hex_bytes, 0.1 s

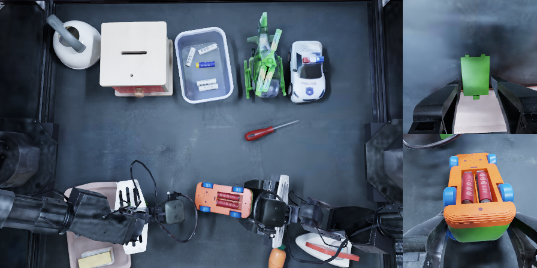R 60 703 -81, -82 55 14, 17 0 99, 60. L -193 730 -109, -17 98 -2, 14 0 -99, 39. Camera 749, -4 99 11, 100 4 0

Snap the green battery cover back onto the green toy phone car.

81C7FE7FE8098277FBB527F37FB7FC80A7E7808608
